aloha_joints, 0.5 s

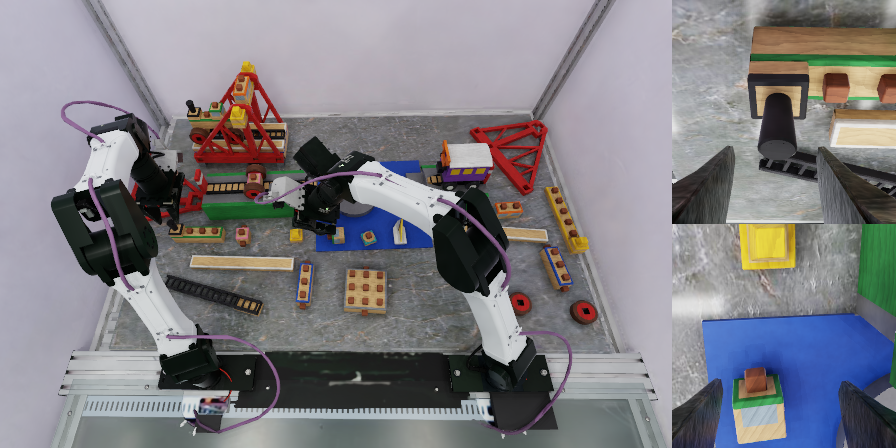R joints 46 126 106 -46 -15 -41, 329 76 82, 9 47 -88, 100 -1 10, 57. L joints 20 116 98 -71 0 20, 337 437 91, 2 1 -100, -1 -100 -1, 39. Camera -110 4 850, 49 3 -87, 1 -100 -3
[0.344, 2.030, 1.716, -1.231, 0.005, 0.350, 0.45, 0.807, 2.199, 1.858, -0.800, -0.258, -0.709, 0.66]

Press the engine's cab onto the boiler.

[0.344, 2.036, 1.718, -1.235, 0.006, 0.350, 0.44, 0.750, 2.200, 1.860, -0.973, -0.281, -0.884, 0.65]
